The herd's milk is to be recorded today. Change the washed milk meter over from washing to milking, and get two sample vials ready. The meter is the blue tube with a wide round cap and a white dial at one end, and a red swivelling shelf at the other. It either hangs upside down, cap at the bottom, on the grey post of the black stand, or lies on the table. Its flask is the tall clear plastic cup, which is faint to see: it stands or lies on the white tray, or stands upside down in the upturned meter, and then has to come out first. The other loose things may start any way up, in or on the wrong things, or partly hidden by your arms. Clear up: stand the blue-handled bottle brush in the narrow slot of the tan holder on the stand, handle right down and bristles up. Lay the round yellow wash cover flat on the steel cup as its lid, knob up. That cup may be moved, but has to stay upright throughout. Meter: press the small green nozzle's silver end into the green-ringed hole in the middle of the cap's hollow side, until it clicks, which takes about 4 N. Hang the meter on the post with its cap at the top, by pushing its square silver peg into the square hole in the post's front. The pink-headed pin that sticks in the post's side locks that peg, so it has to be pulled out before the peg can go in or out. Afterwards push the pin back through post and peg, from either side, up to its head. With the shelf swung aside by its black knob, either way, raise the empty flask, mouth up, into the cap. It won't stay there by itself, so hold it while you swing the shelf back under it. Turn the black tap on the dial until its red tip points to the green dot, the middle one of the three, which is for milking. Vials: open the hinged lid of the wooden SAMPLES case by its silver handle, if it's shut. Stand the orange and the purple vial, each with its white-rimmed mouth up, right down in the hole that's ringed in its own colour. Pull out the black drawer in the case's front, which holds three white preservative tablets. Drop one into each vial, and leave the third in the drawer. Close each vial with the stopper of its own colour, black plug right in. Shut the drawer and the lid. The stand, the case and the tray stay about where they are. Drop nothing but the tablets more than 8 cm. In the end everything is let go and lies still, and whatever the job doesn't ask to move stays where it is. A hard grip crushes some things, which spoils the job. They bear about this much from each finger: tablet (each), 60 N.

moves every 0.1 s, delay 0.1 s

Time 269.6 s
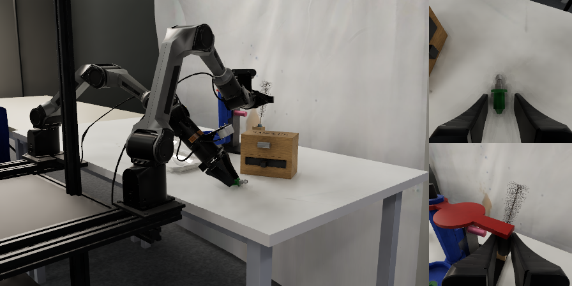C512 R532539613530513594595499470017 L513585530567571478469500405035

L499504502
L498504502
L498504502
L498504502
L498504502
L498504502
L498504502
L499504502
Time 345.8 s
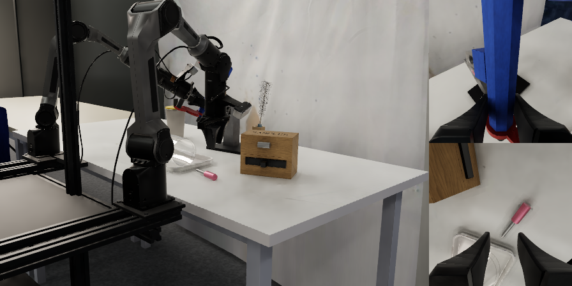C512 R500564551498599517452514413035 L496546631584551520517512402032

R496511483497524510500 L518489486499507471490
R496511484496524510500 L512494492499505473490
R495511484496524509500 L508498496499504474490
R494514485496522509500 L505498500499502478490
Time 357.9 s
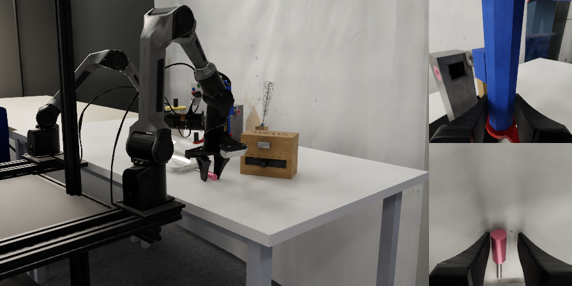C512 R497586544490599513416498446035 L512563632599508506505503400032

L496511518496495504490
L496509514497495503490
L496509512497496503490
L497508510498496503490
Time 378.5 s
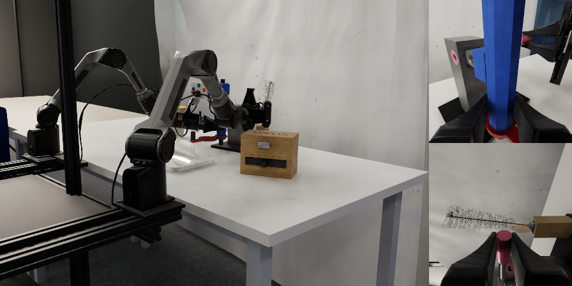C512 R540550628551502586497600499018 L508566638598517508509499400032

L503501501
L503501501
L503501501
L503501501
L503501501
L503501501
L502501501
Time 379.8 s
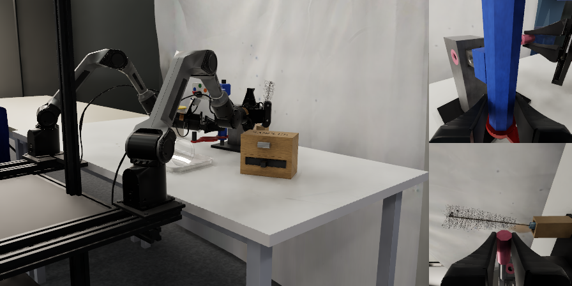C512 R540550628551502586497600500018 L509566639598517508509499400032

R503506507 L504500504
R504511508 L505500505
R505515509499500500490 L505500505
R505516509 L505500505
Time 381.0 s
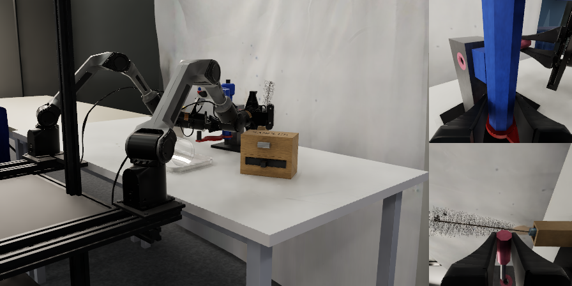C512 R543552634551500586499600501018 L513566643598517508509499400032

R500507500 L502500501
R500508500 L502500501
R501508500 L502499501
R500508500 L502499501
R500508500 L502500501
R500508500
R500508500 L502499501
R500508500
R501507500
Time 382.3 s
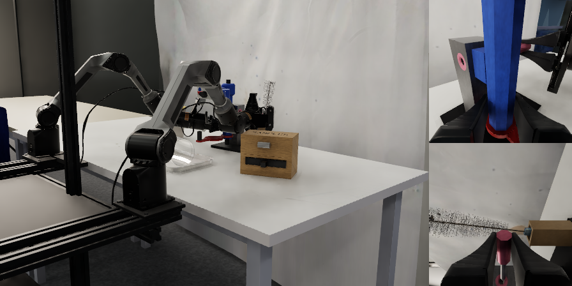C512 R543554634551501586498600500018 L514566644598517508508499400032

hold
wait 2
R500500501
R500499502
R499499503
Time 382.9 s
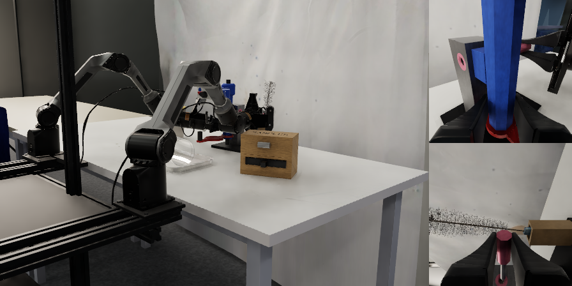C512 R543554634551501586498600500018 L514566644598517508508499400032

R498499505
R497499505
R496499505
R495499505
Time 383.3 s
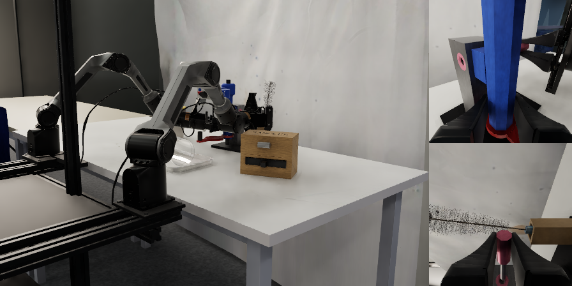C512 R542554636551501586498600500018 L514566644598517508508499400032

R496500505
R495500504
R495500504
R497500503
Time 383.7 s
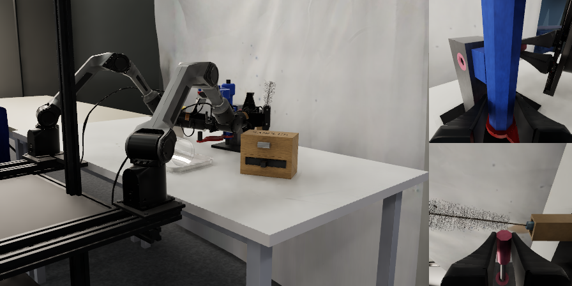C512 R541554637551501586498600500018 L514566644598517508508499400032

R499500502
hold
hold
hold
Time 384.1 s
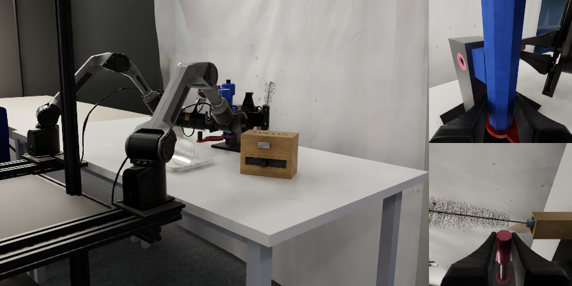C512 R540554638551501586498600500018 L514566644598517508508499400032

R499500501
R498500502
R495500504
R493500505
R492500506
R492500506
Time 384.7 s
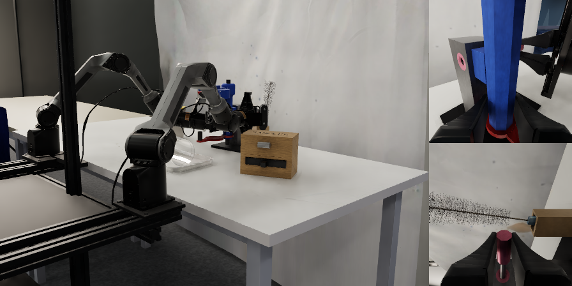C512 R539554639551501586498600500018 L514566644598517508508499400032

R493500506
R493500506
R495500504
R495500504
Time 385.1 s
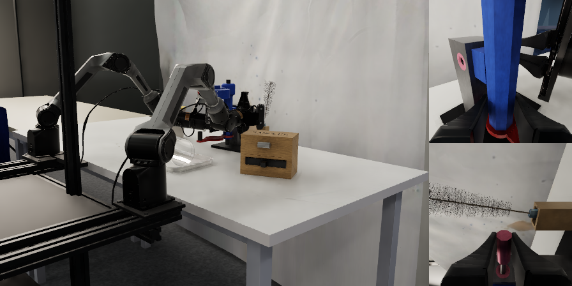C512 R536554641551501586499600500018 L514566644598517508508499400032

R494500505
R495500504
R496500503
hold
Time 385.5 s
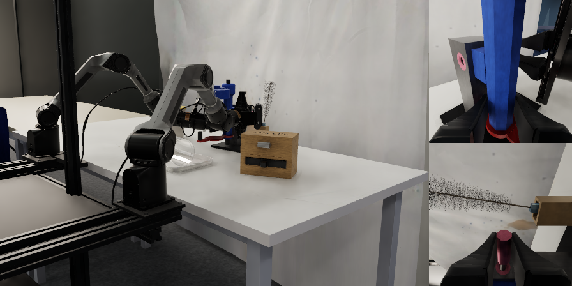C512 R535554642551501586499600500018 L514566644598517508508499400032

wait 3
R500500501
R499500501
R497500503
R495500504
R493500505
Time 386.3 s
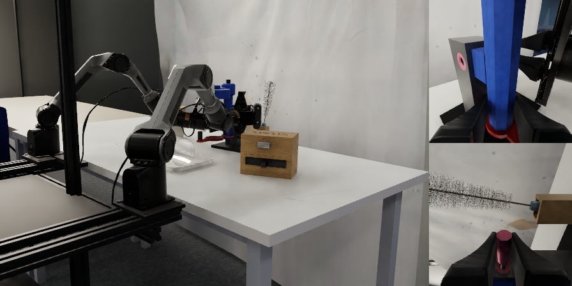C512 R534554643551501586499600500018 L514566644598517508508499400032

R493500506
R493501506
R493500505
R496500503
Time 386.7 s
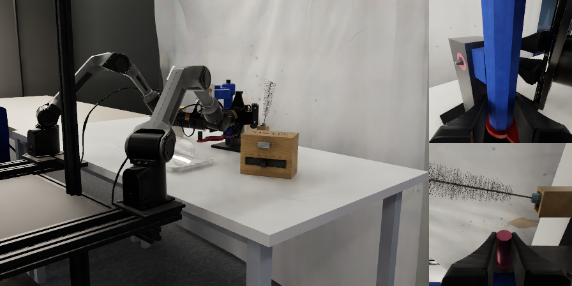C512 R532554645551501586499600500018 L514566644598517508508499400032

R498501502
R498500501
R498500501
R498500501
R498500501
R498501501
R498501501
R499500501
hold
R498500501
R498500501
R498500501
R498501501500500500523
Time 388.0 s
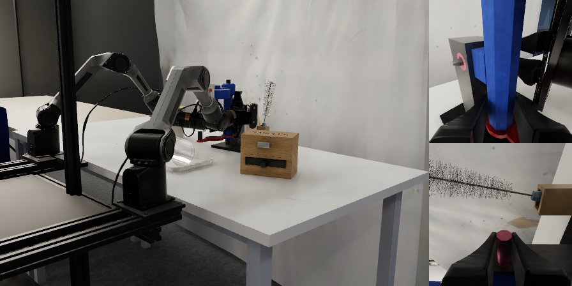C512 R531554645551501586499600500018 L514566644598517508508499400032

R498500501500500500523
R499500501500500500518
hold
R502502499
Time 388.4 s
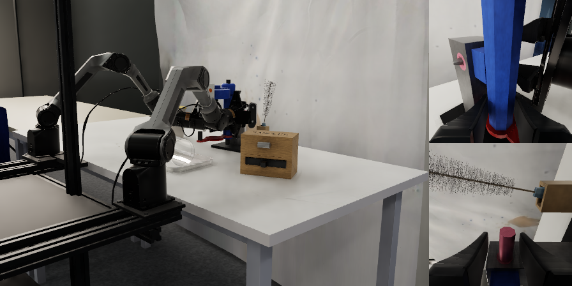C512 R530553646551500586499600500040 L514566644598517508508499400032

R502503499
R502503499
R502504496
R503505493
R502505485
R501503479
R501496474
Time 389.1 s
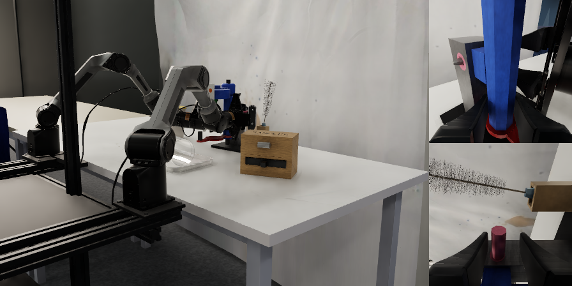C512 R530556644551503586498600498040 L514566644598517508508499400032

R502492472
R503490471501500498500
R502490472
R502489474497500494500
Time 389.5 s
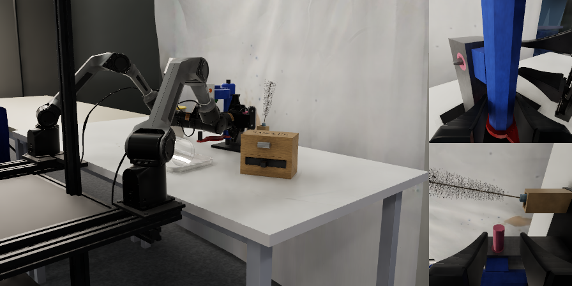C512 R529556635551503586498600498040 L514566644598517508508499400032

R502488477494500491500
R502487480489500486500 L499501499
R503486481487500483500 L498501498
R502489481484499482500 L497502496
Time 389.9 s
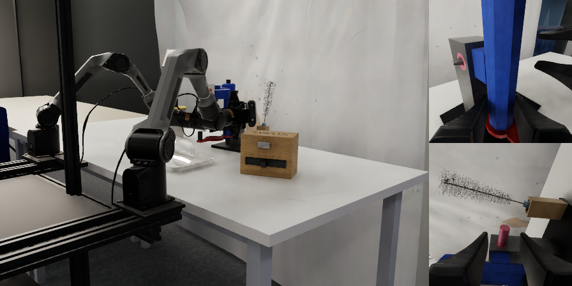C512 R528551628551505586511599488040 L514566644598517508508499400032

R502491480483499482500 L496502494500499500490
R501493480483499482500 L494503493
R501493480483498482500 L493503492500498500490
R500494479483498482500 L492504491
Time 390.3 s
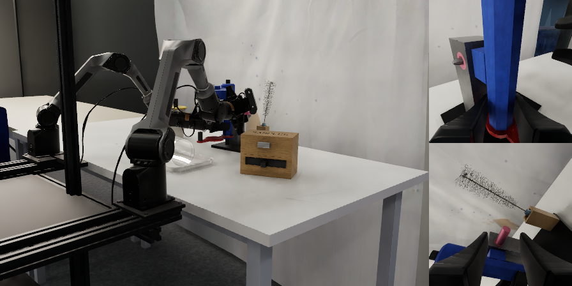C512 R528548624551510586527592473040 L514566644598516510510499401032

R500495478483498482500 L491505489
R499495477483497482500 L491505489500499500490
R499496477483497482500 L490506488
R499496477483497482500 L492506488
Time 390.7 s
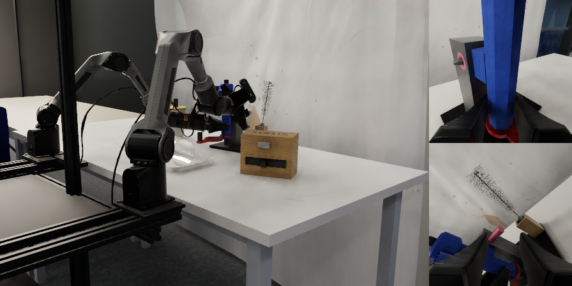C512 R527546618550516585545579458040 L512566643598515513513499401032

R498497476483496482500 L494506489
R498497476483496482500 L495506490
R498498475483496482500 L495506490
R497499475483496482500 L495506490
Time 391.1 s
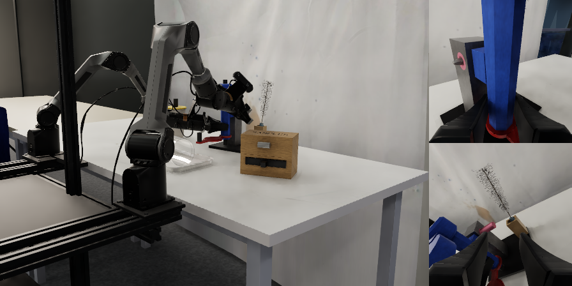C512 R525544611549522584562560448040 L512566643598515514514499401032

R497500474483495483500 L495506490
R496501473483495483500 L495505490
R496501473483495483500 L496505491
R496501475484495484500 L497505492
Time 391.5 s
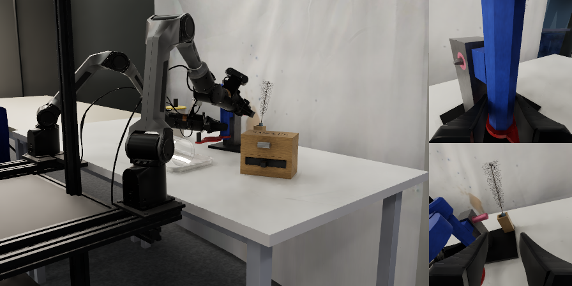C512 R523543604548528583574536444040 L511566642598515514514499401032

R497502477486495486500 L497505492
R498502480488496489500 L498505492
R500503485493498493500 L498505492
R500502488494498494500 L498505492
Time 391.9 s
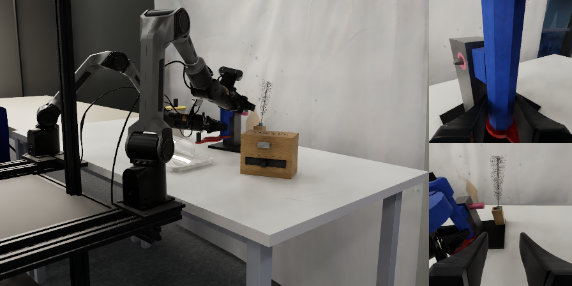C512 R521543598548533581582517445040 L511566642598515514514499401032

R500503488494498495500 L498505492
R500502487494498494500 L498505492
R499502486494498494500 L498505492
R499503486494498494500 L498505493
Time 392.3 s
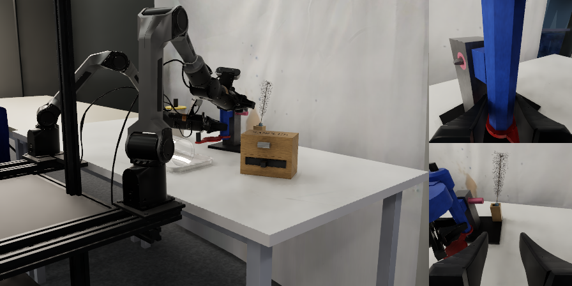C512 R521543595547535581584509447040 L511566642598515514514499401032

R500503488494498495500 L499504494
R501502491496499497500 L500504494
R502502494 L500504494
R502502495 L500504494
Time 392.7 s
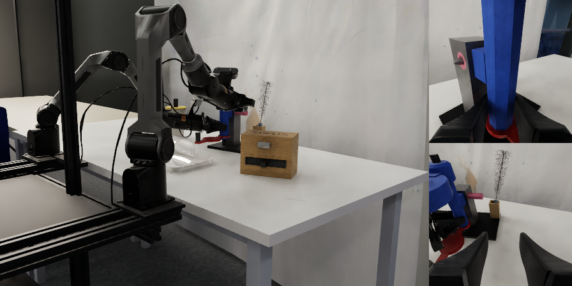C512 R520543593547536580586502449040 L511566642598515514514498401032

R502502495 L500504494
R502502495 L500504494
R502502495 L500504494
R502502495 L500504494
R502502496 L500504495
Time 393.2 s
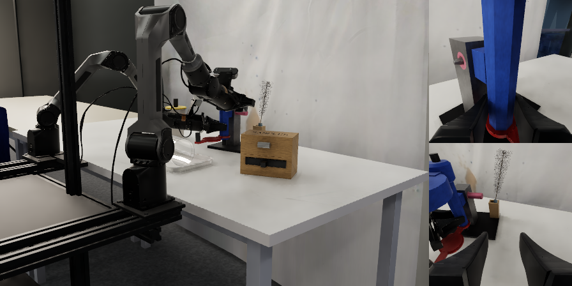C512 R520543593547537580586501449040 L510566642598515514514498401032

R501501497 L500503496
L500503496
L500503496
L500503496
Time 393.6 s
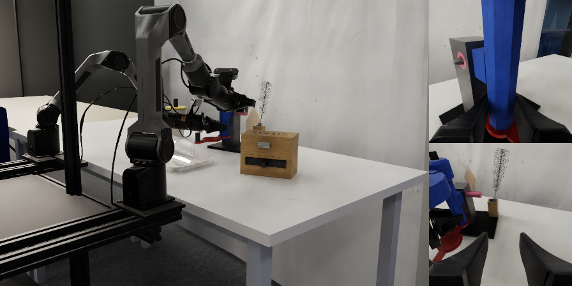C512 R521544592547537580586501449040 L510566642598515514514498401032

L500503496
L500503496
L500503496
L501503496
L501503497
L501503497
L501503497
L501503497
L501503497
L501502497
L501502497
L500502497
L500502497
L501502497
L500502496
L500502495
L500503493
L499503491
L499503490500502501490
L499503489
L499503488
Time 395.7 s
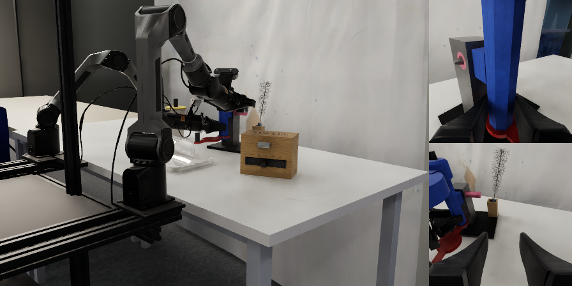C512 R521544592547537580586501449040 L510566641598515514515498401032

L499504486501503501490
L500504487501503501490
L501504489501503502490
L501503490501502502490
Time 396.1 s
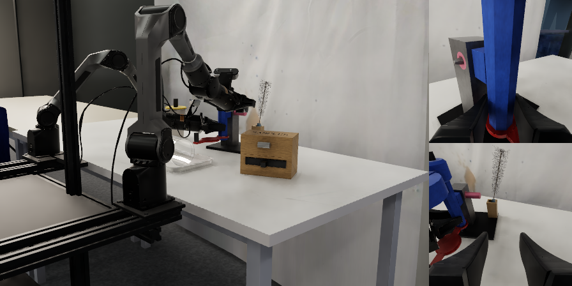C512 R521544592547537580586501449040 L509566640598514514514497401032

L501503490
L501504490501502502490
L502504490501502502490
L502504490501503502490
L502504490501503502490
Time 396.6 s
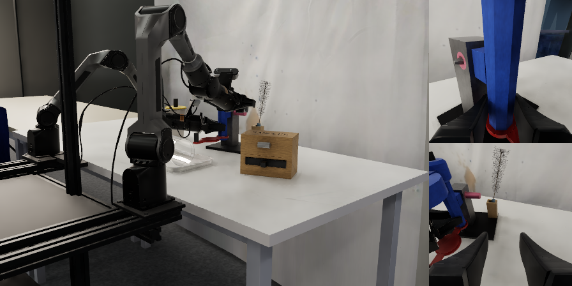C512 R521544592547537580586501449040 L509566640598514514514497401032

L502504491501502502490
L502503491501502502490
L502504490501503502490
L502504490501503502490
L502504491501503502490
L502504495501501501490
L501504498
L501503500501500501490
L501504503
L501504506500499500490
L501503508500498500490
L501503509
L501504509
L501504508
L501503508
L501503508
L501503509
L501503509
L501503508
L501504508
L501504508
L501503508
L501503508
L501503508
L501504508
L501503508
L501503508
L501503508
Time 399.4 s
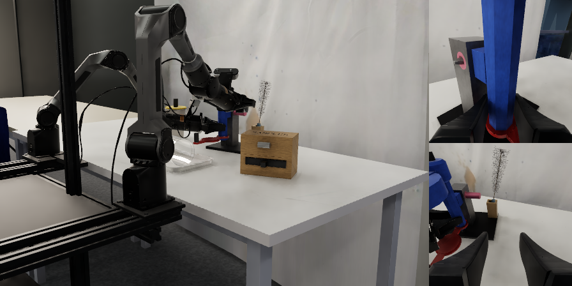C512 R521544592547537580586501449040 L509566640598514514514497401032

L501503508
L501503508
L501503508
L501503507
L500503506
L500502506
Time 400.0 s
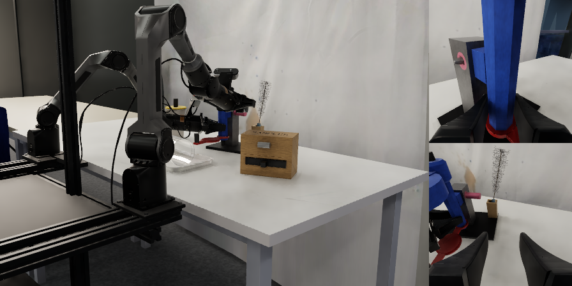C512 R521544592547537580586501449040 L509566640598513514514498401032

L500502506
L500502506
L500502506
L500502506
L500502505
L500502505
L500502506
L500503506
L500502505499498501514
L500502505499498501514
L500502505499498501512
L499499505
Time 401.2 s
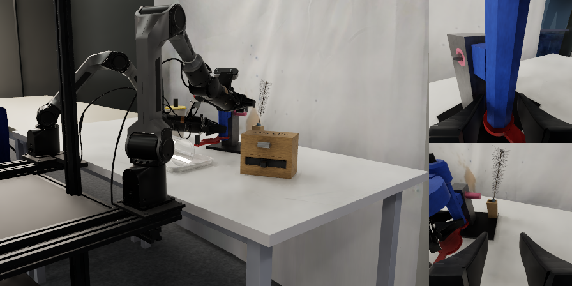C512 R521544592547537580586501449040 L510568640598515514514498401044

L499496506
L500495505
L500495505
L495495504
L491496503
L482496501
L475493499
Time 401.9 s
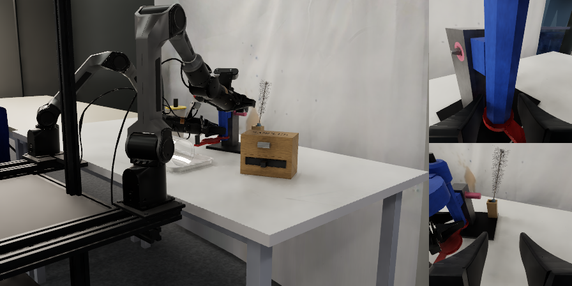C512 R521544592547537580586501449040 L509570640598517514514498401045

L472488499501498497500
L471485500501498497500
L472483501
L472482503501498499500
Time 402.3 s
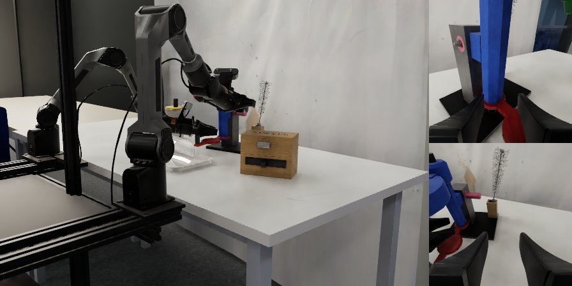C512 R521544592547537580586501449040 L501569636598518513513497401045

L477474501502498504500
L481469497503499509500
L480471488505501514500
L476477480506502518500
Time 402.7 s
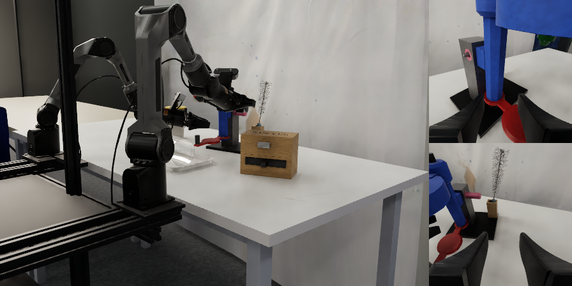C512 R521544592547537580586501449040 L494562636596523514514500401045

L471486473507504520510
L467491470508505520510
L473496478506504515505
L471499480506504514508
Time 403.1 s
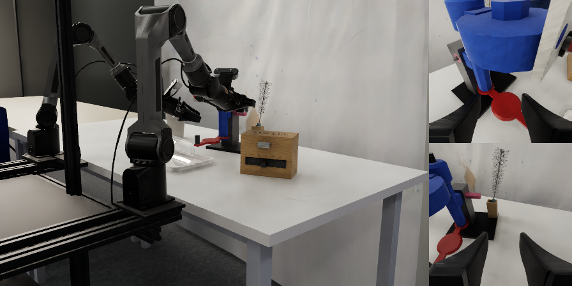C512 R521544592547537580586501449040 L487556627590541511508509401055

L467499478507504514507
L470499481506503512500
L468500481507504513507
L465501480508505514507
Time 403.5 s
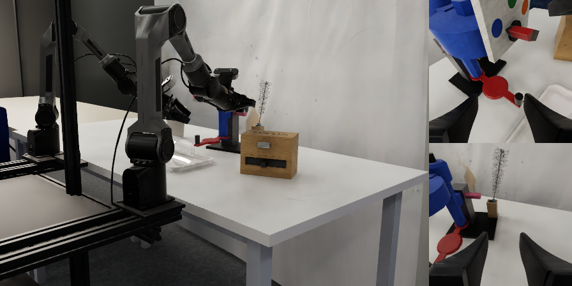C512 R521544592547537580586501449040 L478555619584553510500517402063

L468501483506504512500
L466502483507505513507
L462502483508506514507
L467502487506505511500
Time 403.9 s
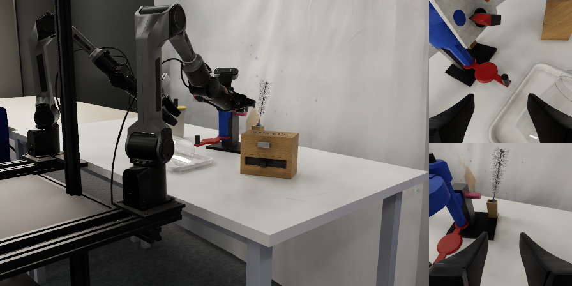C512 R521544592547537580586501449040 L468555612576564509491525404073

L465503487507506513507
L461503486508507515507
L469503489505505512500
L469503489506505512507
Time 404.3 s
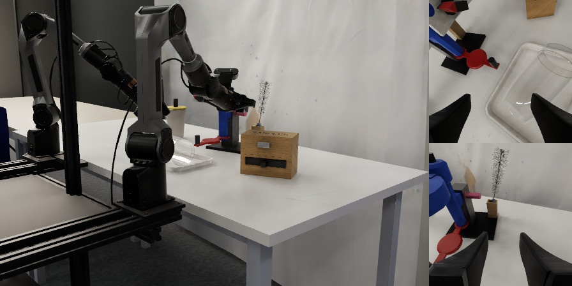C512 R521544592547537580586501449040 L458555607568573510479532408081

L467501488508506514506
L466499487510508516509
L469497489511509517507
L479492490512509516508
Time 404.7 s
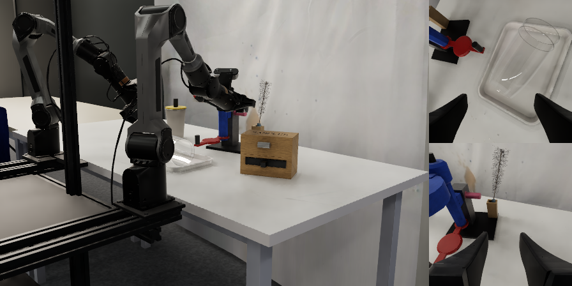C512 R521544592547537580586501449040 L448556603555582512466536413092

L486489490512510515505
L495489490512509515500
L502493490513510516500
L510498488513510516500
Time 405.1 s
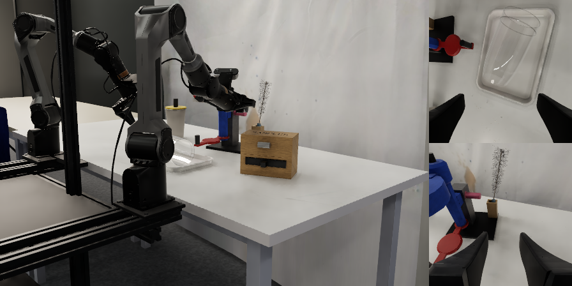C512 R521544592547537580586501449040 L446552598543589518450540423098

L516500487514510516500
L523506486514510516500
L527510486514509516500
L518509491510506511500
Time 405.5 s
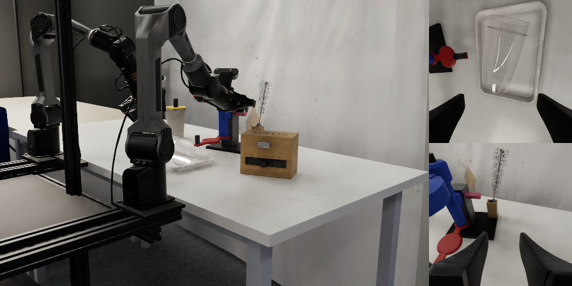C512 R521544592547537580586501449040 L453552593530591527434540437098

L514511494508505509500
L512513496507504508500
L513514496507504507500
L511512497506504506500
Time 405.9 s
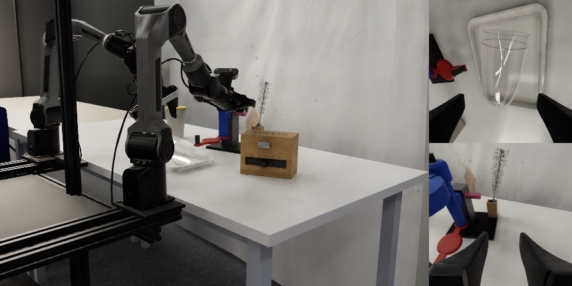C512 R521544592547537580586501449040 L460557589523591533426539445098

L507510500504503505500
L504509503503501504500
L502508504502501503500
L501508505
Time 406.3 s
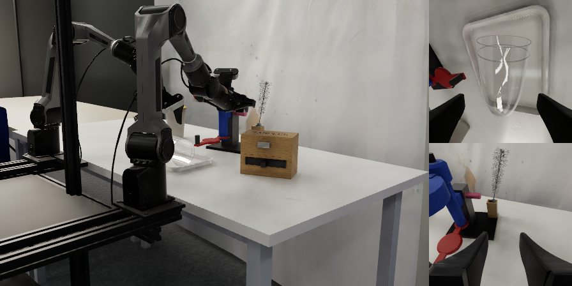C512 R521544592547537580586501449040 L463561588520591537423538449098

L502507505
L503507505
L503507505501500501500
L503505504
